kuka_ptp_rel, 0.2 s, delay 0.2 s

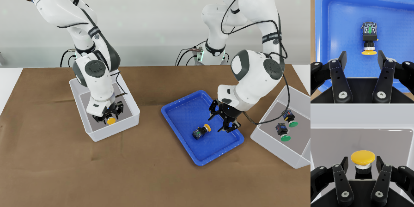R joints -27 20 49 -121 -21 133 11, 534 -203 24, 0 0 -100, 41 -91 0, 58. L joints -11 14 -2 -108 -18 125 59, 616 258 105, 2 -26 -97, -86 -50 12, 58. Camera 1035 -26 874, -57 3 -82, 3 100 2

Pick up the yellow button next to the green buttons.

R: PTP_REL {A1 -0.79, A2 -1.43, A3 0.93, A4 0.44, A5 1.66, A6 -1.38, A7 -1.11}
R: GRIP(58.2)
L: PTP_REL {A1 -2.54, A2 1.44, A3 0.17, A4 1.73, A5 4.44, A6 -0.39, A7 -4.86}
L: GRIP(58.7)
